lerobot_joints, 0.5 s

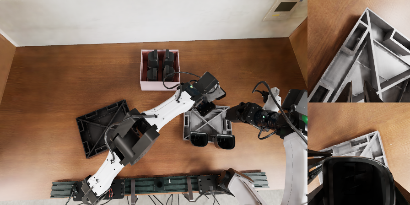R joints -30 67 54 -56 -21 0, 250 -328 179, 45 15 -88, -36 -87 -34, 62. L joints -51 135 110 -36 20 6, 315 -228 81, 1 -57 -82, -89 -38 25, 13. Camera 66 22 794, 37 -1 -93, -4 -100 -1
{"right_j1.pos": -30.4, "right_j2.pos": 66.6, "right_j3.pos": 54.0, "right_j4.pos": -56.0, "right_j5.pos": -20.9, "right_j6.pos": 0.3, "right_grip.pos": 65, "left_j1.pos": -51.0, "left_j2.pos": 135.5, "left_j3.pos": 110.3, "left_j4.pos": -35.9, "left_j5.pos": 20.3, "left_j6.pos": 6.4, "left_grip.pos": 13}

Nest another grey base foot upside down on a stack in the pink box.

{"right_j1.pos": -24.7, "right_j2.pos": 70.0, "right_j3.pos": 48.3, "right_j4.pos": -35.0, "right_j5.pos": -51.2, "right_j6.pos": 49.8, "right_grip.pos": 58, "left_j1.pos": -30.9, "left_j2.pos": 109.5, "left_j3.pos": 75.3, "left_j4.pos": -11.4, "left_j5.pos": 40.7, "left_j6.pos": -38.2, "left_grip.pos": 41}
